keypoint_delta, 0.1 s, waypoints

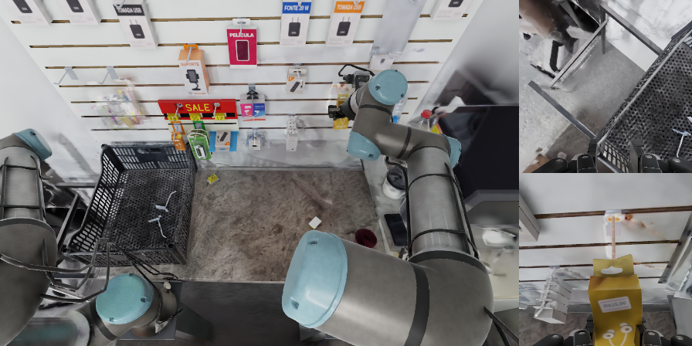R 265 657 654, -3 84 54, 100 5 -1, 40. L -710 742 398, -6 100 7, 77 0 64, 37. Camera 1162, 0 83 55, 100 0 0

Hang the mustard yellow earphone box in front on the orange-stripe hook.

R494501500504500499495499499 L500500502498501494505500500
